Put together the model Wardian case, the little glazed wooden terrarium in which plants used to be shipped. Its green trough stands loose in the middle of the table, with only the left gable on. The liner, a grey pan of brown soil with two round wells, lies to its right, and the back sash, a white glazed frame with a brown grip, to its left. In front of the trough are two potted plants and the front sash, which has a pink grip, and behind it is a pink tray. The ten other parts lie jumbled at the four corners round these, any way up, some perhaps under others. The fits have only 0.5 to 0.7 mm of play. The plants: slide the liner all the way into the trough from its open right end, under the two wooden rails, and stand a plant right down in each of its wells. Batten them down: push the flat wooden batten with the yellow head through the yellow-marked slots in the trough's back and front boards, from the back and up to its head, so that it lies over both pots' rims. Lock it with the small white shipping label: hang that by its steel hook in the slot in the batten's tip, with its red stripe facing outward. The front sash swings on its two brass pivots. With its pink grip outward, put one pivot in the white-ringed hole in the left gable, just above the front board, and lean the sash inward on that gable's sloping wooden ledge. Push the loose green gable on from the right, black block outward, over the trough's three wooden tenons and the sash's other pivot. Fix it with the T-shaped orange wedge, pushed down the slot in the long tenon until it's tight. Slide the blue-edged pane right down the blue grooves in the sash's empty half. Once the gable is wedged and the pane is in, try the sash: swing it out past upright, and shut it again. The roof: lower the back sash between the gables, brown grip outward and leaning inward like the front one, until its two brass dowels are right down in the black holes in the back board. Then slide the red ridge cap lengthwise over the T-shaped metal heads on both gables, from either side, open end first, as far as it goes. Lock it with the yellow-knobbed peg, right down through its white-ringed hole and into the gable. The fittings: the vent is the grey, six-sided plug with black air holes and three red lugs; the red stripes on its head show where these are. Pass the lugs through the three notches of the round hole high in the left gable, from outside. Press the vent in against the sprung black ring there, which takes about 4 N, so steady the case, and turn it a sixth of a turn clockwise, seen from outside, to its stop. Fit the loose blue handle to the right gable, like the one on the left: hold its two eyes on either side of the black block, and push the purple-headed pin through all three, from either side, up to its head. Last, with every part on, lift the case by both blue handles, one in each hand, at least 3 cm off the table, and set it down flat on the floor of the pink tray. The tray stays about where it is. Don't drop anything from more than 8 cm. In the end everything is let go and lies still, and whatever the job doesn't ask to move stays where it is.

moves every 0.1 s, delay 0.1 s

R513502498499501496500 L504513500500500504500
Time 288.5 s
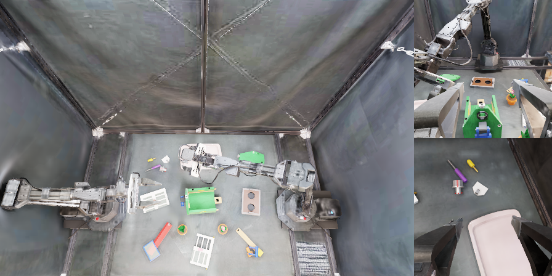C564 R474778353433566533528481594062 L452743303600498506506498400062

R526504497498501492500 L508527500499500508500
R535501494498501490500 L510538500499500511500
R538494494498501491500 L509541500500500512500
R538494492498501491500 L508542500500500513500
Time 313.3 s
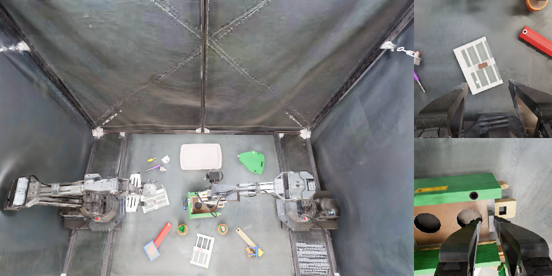C564 R513803306506600499600494500015 L434773305536593502500503400051

R501491500
R504483501
R503469500
R502459500
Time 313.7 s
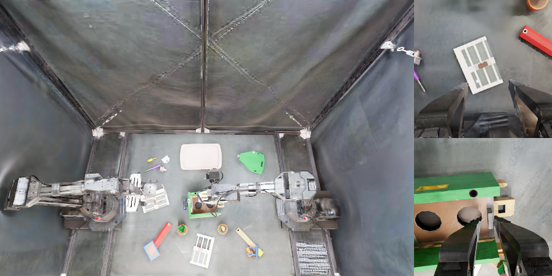C564 R513799306506600499600494500015 L434772305535594502500502400051

R503451494500503501512
R505448487500507501512
R507461475501512501519
R509476467501516501513
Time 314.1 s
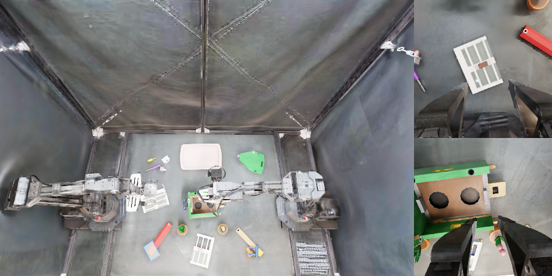C564 R514784301505600499599495491031 L434773305535594502500502400051

R511490462501518502516
R513496462501519502510
R517503464500519501515
R518507465500518501511
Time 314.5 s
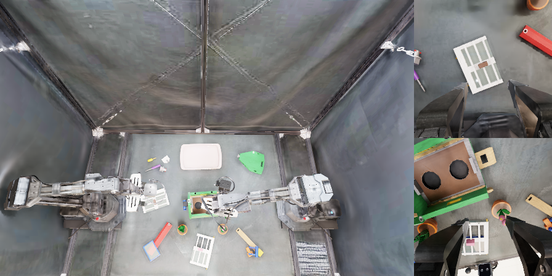C564 R516782289502600498595498469048 L434773305535594502500502400051

R518516469500517500511
R517521474500514500506
R514519484500509499500
R510519493500505499500
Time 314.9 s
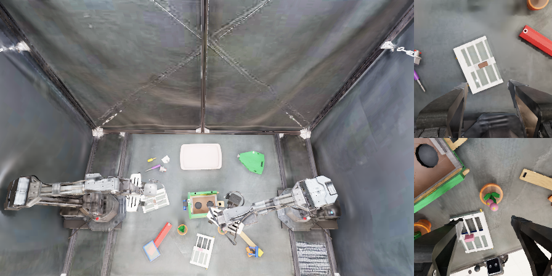C564 R520787277499600497586499450061 L434773305535594502500502400051

R508520498
R508521501
R508520501
R508519502501501497500
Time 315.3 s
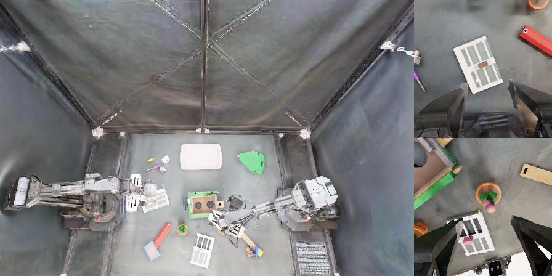C564 R520791276498600497585500448061 L434773305535594502500502400051

R508517502501501497500
R508517503501500496500
R508516503501500496500
R508516503501500496500
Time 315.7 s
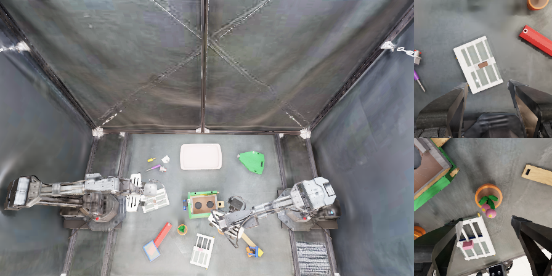C564 R520795275498600497585500447061 L434773305535594502500502400051

R508516503501500497500
R508513503501500497500
R509510503501500497500
R508508503501499496500
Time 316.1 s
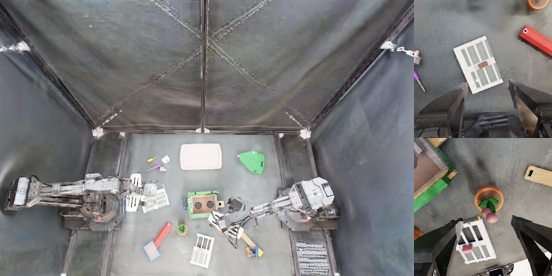C564 R520797275498600497585500447061 L434773305535594502500502400051

R508507504501500497500
R508507503501500496500
R508507503501499497500
R506505503
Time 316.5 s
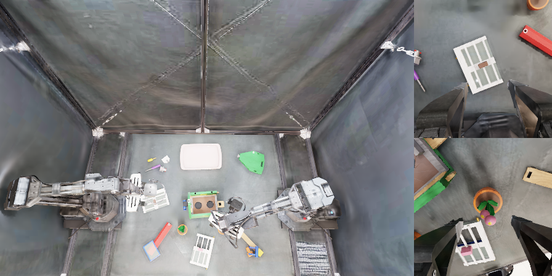C564 R521798275499600497585499447061 L434773305535594502500502400051

R504503502
R501502502
hold
hold
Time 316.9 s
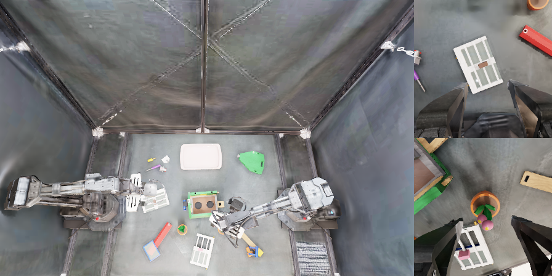C564 R522799276500600498585499448061 L434773305535594502500502400051

hold
hold
R500506502500501499500
R500512502
R500516502
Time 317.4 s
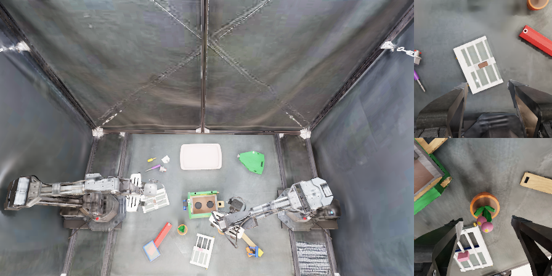C564 R523800276501600498585498448061 L434773305535594502500502400051

R499516502499501500500
R499514503
R499511502
R499506501
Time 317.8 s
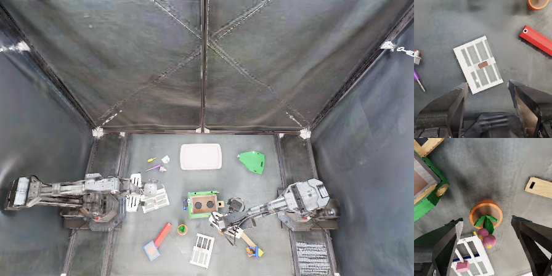C564 R522806276501600498585498448061 L434773305535594502500502400051

R499506500
R500507500
R500509500
R500508500
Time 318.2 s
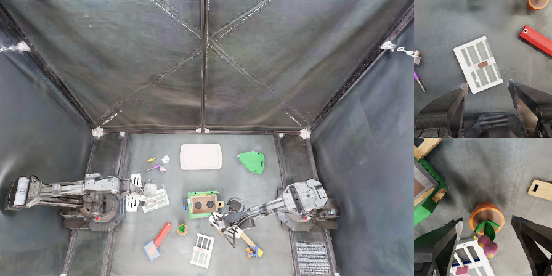C564 R522808276501600498585498448061 L434773305535594502500502400051

R500505501
hold
hold
hold
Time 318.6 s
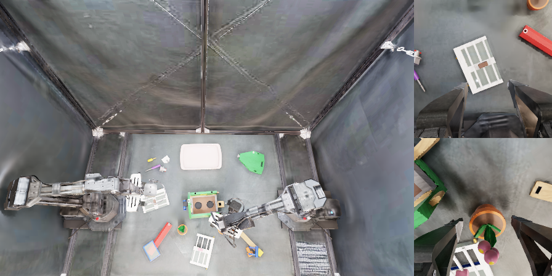C564 R522809276501600498585498448061 L434773305535594502500502400051

R500500500500501500460
R500500500500501500460
R500500501500501500460
R500500500500501500460
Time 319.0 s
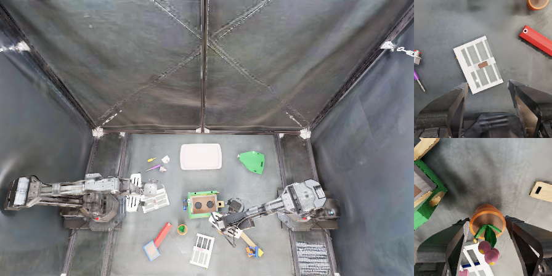C564 R522809276501600497585498447044 L434773305535594502500502400051

R500500500500501500460
R500500500500501500460
hold
hold
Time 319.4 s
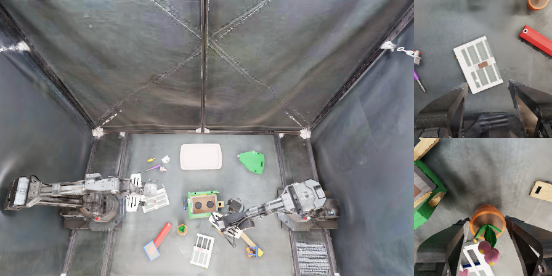C564 R522809276501600497585498447044 L434773305535594502500502400051

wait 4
R500491500
R499481501
R494464503500502500490
R487449506500503502490
R482442513500506503490
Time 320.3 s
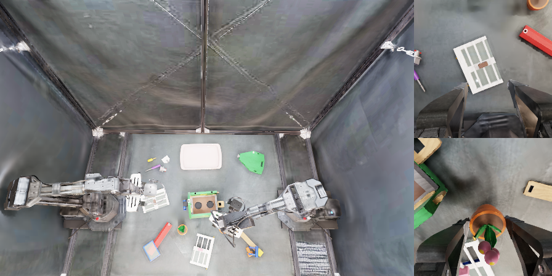C564 R523804277504600498584495446044 L434773305535594502500502400051

R479440517500508503490
R477442526500512502490
R476444532500514502490
R478459537500515503490
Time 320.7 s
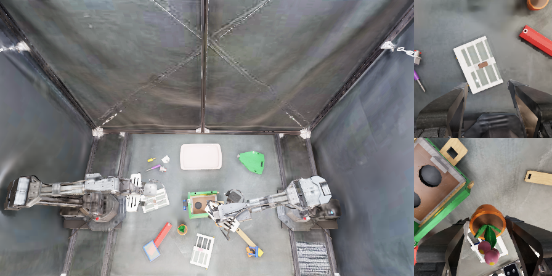C564 R517787284505600498577495437044 L434773305535594502500502400051

R479474538500515503490
R481484537500515502490
R485503532500512501490
R488518526500510501490
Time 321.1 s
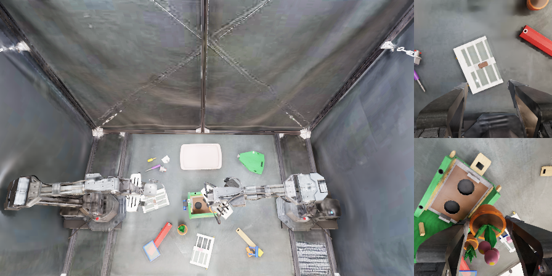C564 R511780299503600497563496422044 L434773305535594502500502400051

R489526521500508501490
R493519513501505501490
R497518506
R499518502
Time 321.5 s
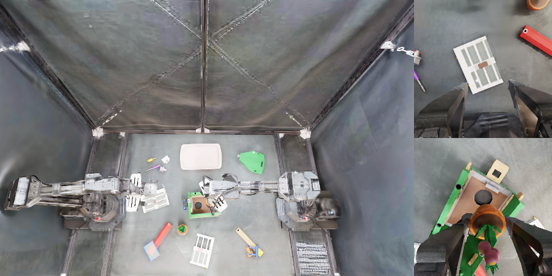C564 R508788305502600497557496418044 L434773305535594502500502400051

R499519501
R499516500
R500513500
R500509500
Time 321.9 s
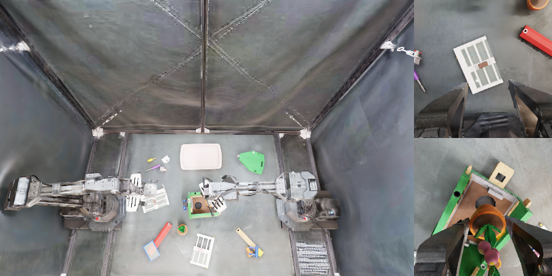C564 R508794305502600497557497418044 L434773305535594502500502400051

R499509500
R499508500
R499508499
R499507500
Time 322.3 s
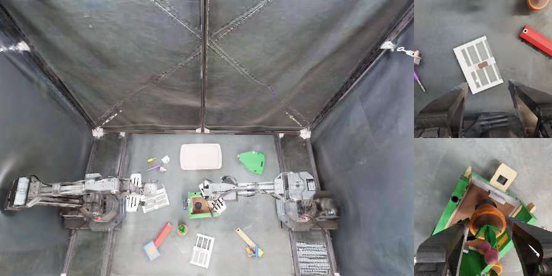C564 R508798305502600497557497418044 L434773305535594502500502400051

R500505500
hold
hold
hold
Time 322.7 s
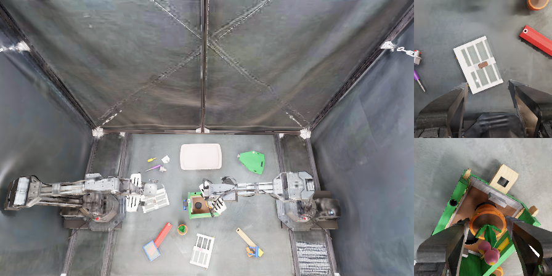C564 R508799305502600497557497418044 L434773305535594502500502400051

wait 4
R498502499
R498504498
R498505498
R499506498
R500504499
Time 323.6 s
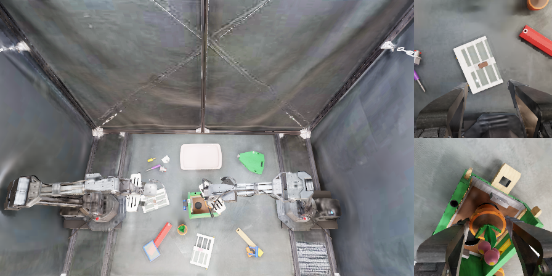C564 R507801305501600498556497417044 L434773305535594502500502400051

R500502499
R501502498
R501503499
R501503499
R501504498
R501502499
R501502499
R501502499
R501502499
R501502499
R501502498
R501503499
R501502498
R501499499
R501496499
R501496498
R500496499
R499496499
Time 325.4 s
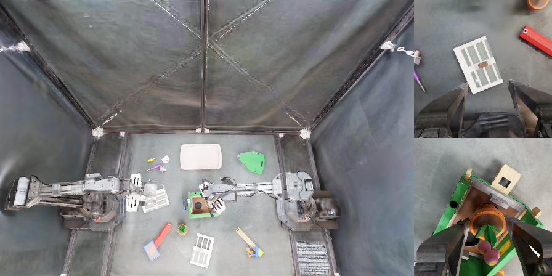C564 R508801305502600498556497417044 L434773305535594502500502400051

R499497499
R499497498
R499497499
R499497498
R499497498
R498497499
R498497499
R498497499
R499497500
R499497500
R499498500
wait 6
R500503500
R500506500
R500507499
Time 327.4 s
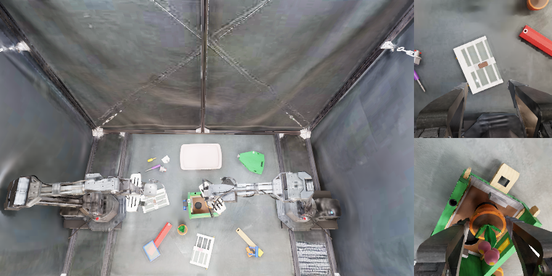C564 R507800304501600498557497418044 L434773305535594502500502400051

R501506500
R502506500
R503506500
R504506500
R503506500
R503506500
R502505500
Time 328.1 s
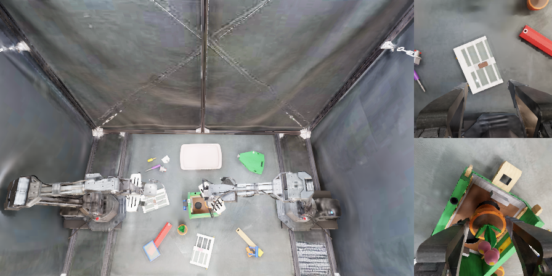C564 R507800304501600498557498418044 L434773305535594502500502400051

R502504500
R502503500
R502503500
R501503499
R501503500
R502503499
R501503499
R501503499
R502503500
R501503500
R501503499
R501499500
R501496500
R502496499
R500496500
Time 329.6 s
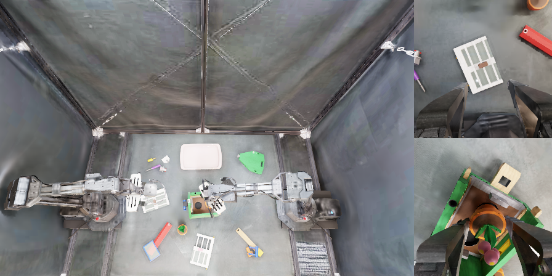C564 R508801304502600498557497418044 L434773305535594502500502400051

R499496500
R498496500
R498496501
R498496500
R498496500
R498496501
R498496501
R498496500
R498497500
R498496500
R499497501
R499498500
R499498500
R499498499
hold
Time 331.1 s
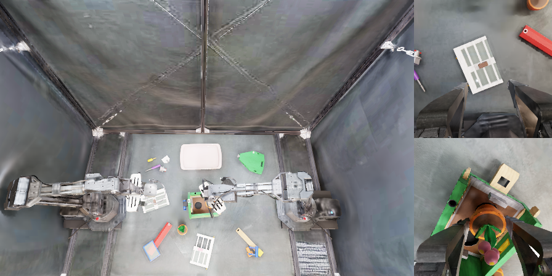C564 R508800304502600498556497418044 L434773305535594502500502400051

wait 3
R500503500
R500506500
R501506500
R503506500
R504506500
R504506500
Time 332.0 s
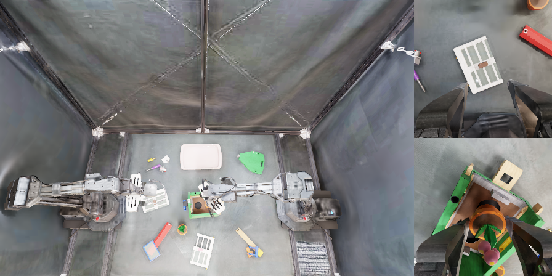C564 R507800304500600498557498418044 L434773305535594502500502400051

R504506500
R504505499
R504505500
R504506500
R503504500
R502504500
R501503500
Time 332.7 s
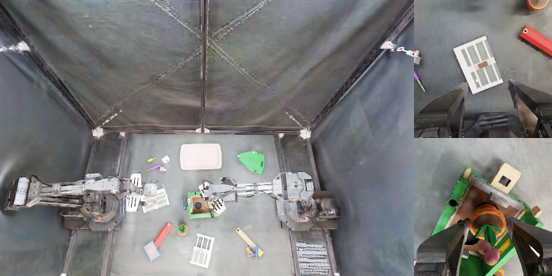C564 R507801304501600498557498418044 L434773305535594502500502400051

hold
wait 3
R500503500
R500506499
R499506500
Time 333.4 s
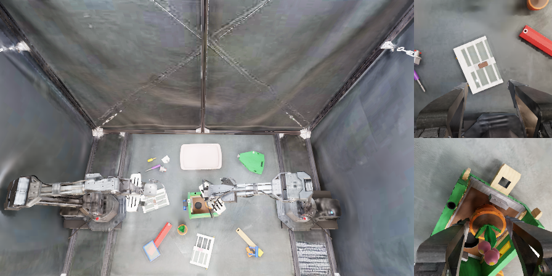C564 R508802304502600498557497418044 L434773305535594502500502400051

R499505500
R499502500
hold
hold
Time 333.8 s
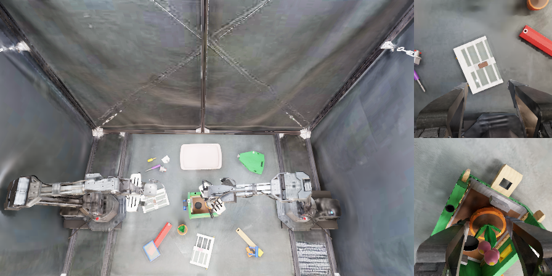C564 R508803304502600498557497418044 L434773305535594502500502400051

hold
R500500500500500500514
R500500499499500500512
R500500499500499500510
hold
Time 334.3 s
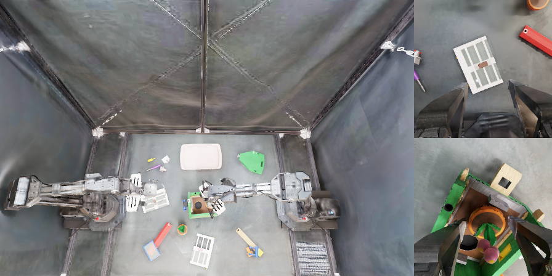C564 R508803304502600498557497418053 L434773305535594502500502400051

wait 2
R499491501 L505491498499499501500
R500481500 L511482495498499502500
R498475501 L522481489497497505500
R495470500 L531485483496496507500
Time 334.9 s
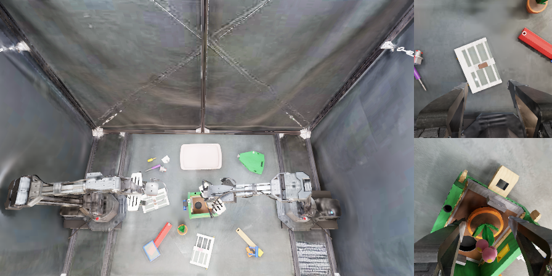C564 R509801304505600497556495418054 L437769305532595501503500400051

R494469501500500503500 L534488481496496508500
R495470501500499503500 L535495479497496508500
R496470502500499503500 L535500477498496508500
R496470502500499503500 L535503475499496508500
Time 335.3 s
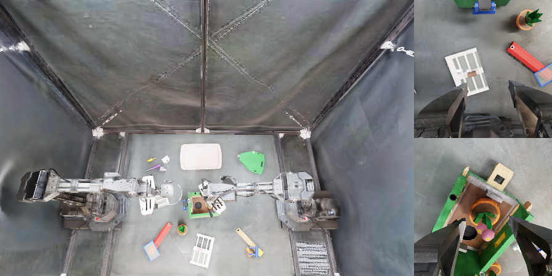C564 R508795304505600497557495418054 L450767299521598499510496401051

R497469501500499503500 L532507473499497507506
R498469502500499503500 L530510472500497506506
R499470502500498503500 L529512473500496506500
R502468502500497503500 L526515472500496506500
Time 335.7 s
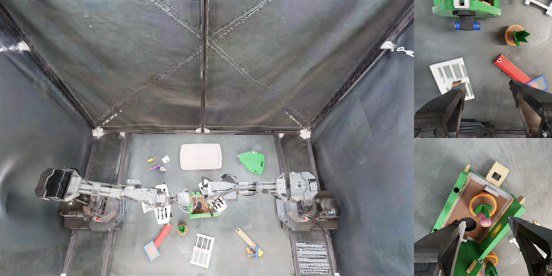C564 R508789304505600497558495419054 L460771291513599499516497401056

R504465502500496504500 L525517472501497505500
R505465503500496504500 L523518471501497505500
R513463504500491503500 L519521473501498504505
R520461505499488503500 L516524475502498503505
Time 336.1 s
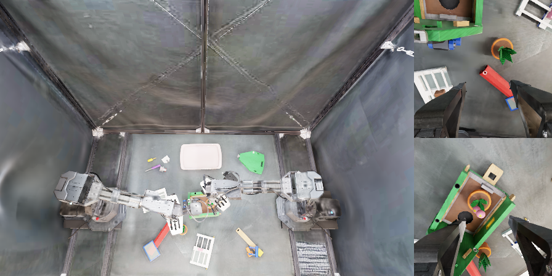C564 R511781304504600497563495422054 L468779283504600500522499402057

R522464504499488503500 L514522479501498502500
R529471505500486502500 L510522483
R536476506500483501500 L507523488501500500500
R528482505500488501500 L504515492
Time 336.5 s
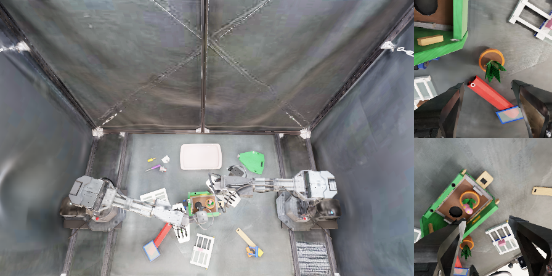C564 R519771305503600497576496436054 L473789277500600501524501403061

R529487506500487501500 L500514494
R535489505500484501500 L499516496
R527490505500489501500 L498512497
R528494504500488501500 L498504497
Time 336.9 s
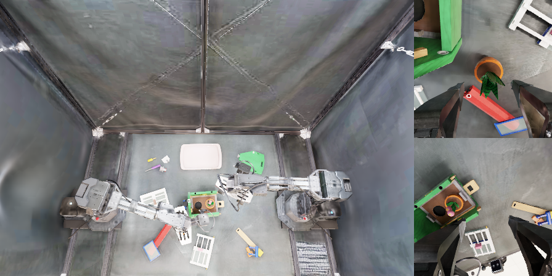C564 R531766306502600498588497453054 L474797276500600502524502403061

R534498504499484501500 L498499497
R526497504500488501500 L497498497
R527501503500488501500 L498497497
R532506503500484501500 L499497499
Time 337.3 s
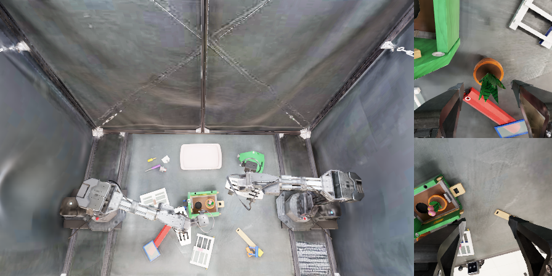C564 R540766306503600498594497467054 L474797275500600502524502403061

R525505503500488501500 L500496500
R522508503500490501500 L500496500
R521510502500491500500 L500497500
R520510502500491500500
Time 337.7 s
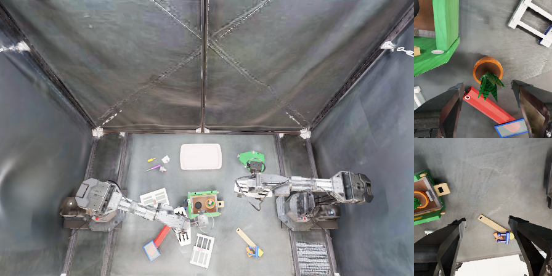C564 R550769306502600498599498485054 L473797275500600502524502403061

R517509502500492500500
R511506502500495501500
R509506502500496501500
R508506503500497500500
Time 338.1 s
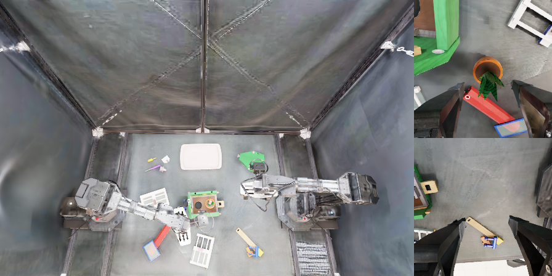C564 R554771306502600498600498493054 L473797275500600502524502403061

R507506502500497500500
R506506502500497500500
R506506502500497500500
R506506502
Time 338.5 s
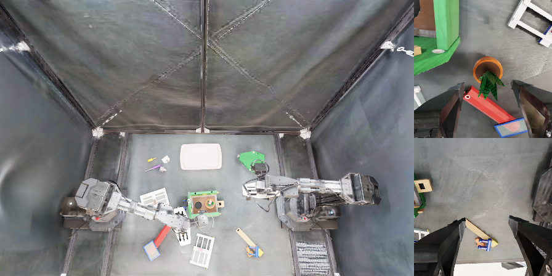C564 R557774306502600499600498498054 L473797275500600502524502403061

R505505502500498500500
R503503502
R501501502
R500501502
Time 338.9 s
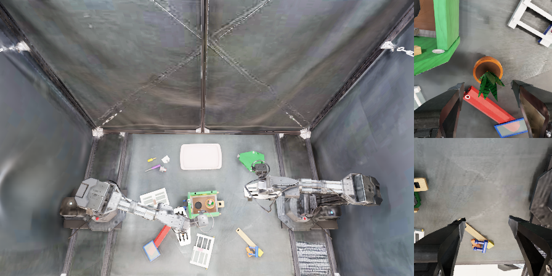C564 R558775306502600499600498501054 L473797275500600502524502403061

R500501502
R500501502
hold
hold
hold
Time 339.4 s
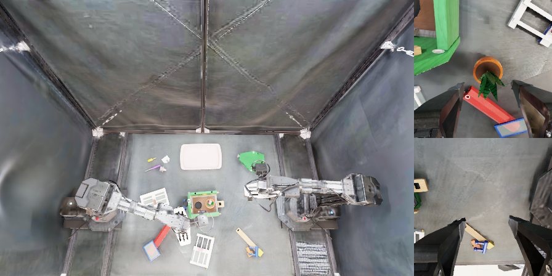C564 R558775307502600499600498500054 L473797275500600502524502403061

hold
L501508499499498500500
L502514499499497500500
L501518500499496501500
L499518501500497502500
L498517501
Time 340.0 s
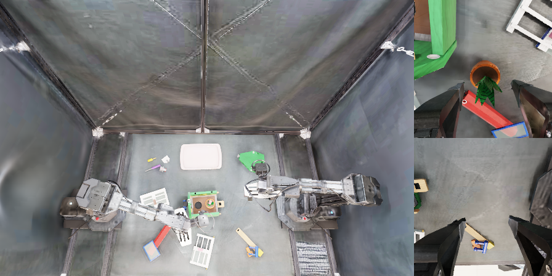C564 R558775307502600499600498500054 L474799275502600501526500403061

L498516501
L497517501
L497516502
L497516501
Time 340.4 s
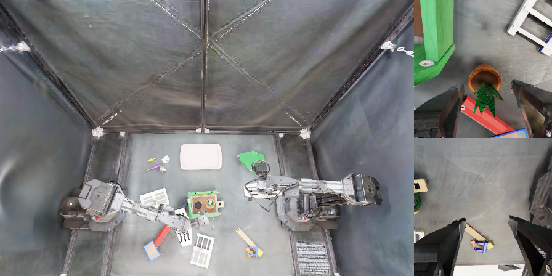C564 R558775307502600499600498500054 L475802274502600501526500403061

L497516502
L497513502
L497509502
L497508502
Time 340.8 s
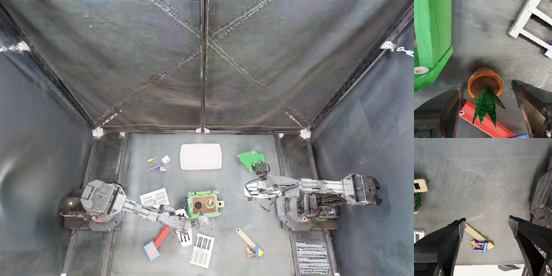C564 R558775307502600499600498500054 L475804274502600501526500404061

L497507502
L497507501
L497507502
L497506501
L499503501
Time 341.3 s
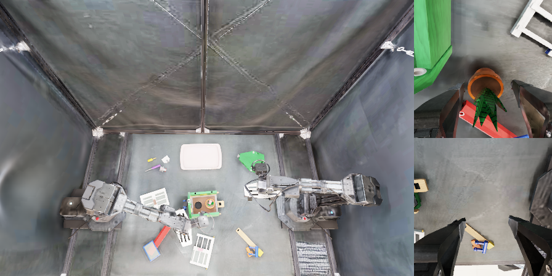C564 R558775307502600499600498500054 L474806274501600501527501404061

hold
hold
hold
hold
L499500501500500500460
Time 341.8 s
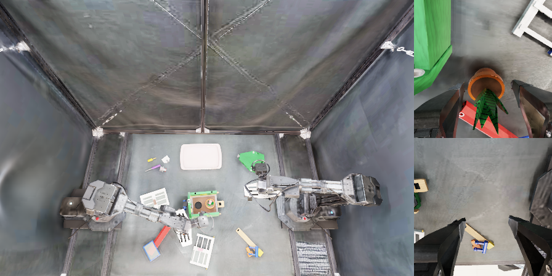C564 R558775307502600499600498500054 L474806275500600501527501404061

L500500501500500500460
L500500501500500500460
L501500500500500500460
L500500501500500500460
